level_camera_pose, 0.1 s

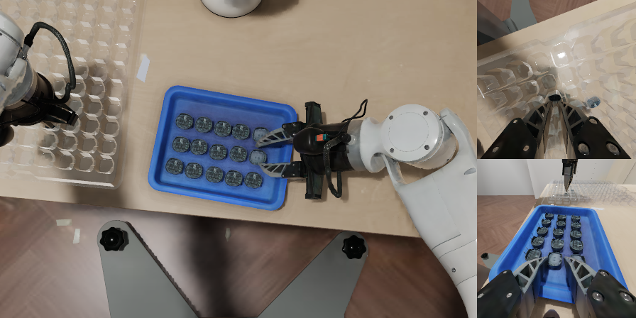R 60 851 160, -79 61 1, 1 -1 100, 33. L -283 840 224, 0 100 -1, -91 0 40, 8. Camera 869, 2 98 18, 100 -2 0
R515713290421561501501499600033 L429710306500600499409500540008

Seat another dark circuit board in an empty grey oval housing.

R515713290421561501501500600032 L429706306499600499409500540005
